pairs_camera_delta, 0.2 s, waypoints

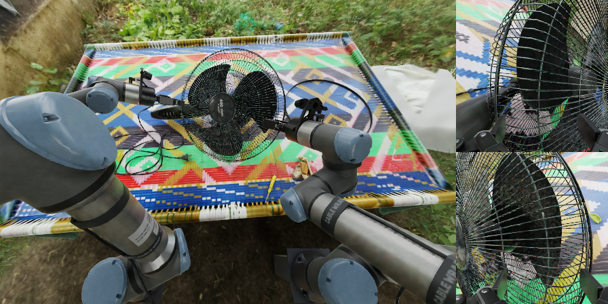R 167 -110 656, -38 -31 87, 90 7 42, 88. L -201 -215 762, 87 5 48, 44 32 -84, 88. Camera 754, 0 -48 -88

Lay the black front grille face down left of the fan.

R: position x=+1 y=-1 z=+4 rotation rx=-0.2 ry=+0.0 rz=+0.3 grip=-1 | L: position x=+3 y=+0 z=+6 rotation rx=+0.1 ry=-0.7 rz=-0.2
